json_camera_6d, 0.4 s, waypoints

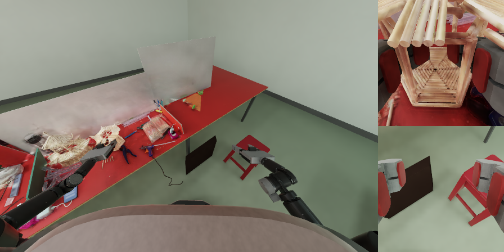R 421 168 854, 2 -10 99, 100 2 -1, 106. L -655 119 894, -24 -35 91, 96 -20 18, 22. Base. Camera 808, -1 -67 -74
{"right": {"position": [0.421, 0.168, 0.854], "rotation": [0.022, -0.994, -0.103, 1.000, 0.023, -0.013], "gripper": 0.106}, "left": {"position": [-0.655, 0.119, 0.894], "rotation": [-0.123, -0.916, -0.382, 0.963, -0.203, 0.177], "gripper": 0.022}, "base": [0.000, 0.000, 0.000]}

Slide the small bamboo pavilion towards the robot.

{"right": {"position": [0.421, 0.167, 0.854], "rotation": [0.021, -0.994, -0.103, 1.000, 0.023, -0.012], "gripper": 0.106}, "left": {"position": [-0.653, 0.124, 0.895], "rotation": [-0.127, -0.918, -0.375, 0.961, -0.207, 0.181], "gripper": 0.066}, "base": [0.000, 0.000, 0.000]}
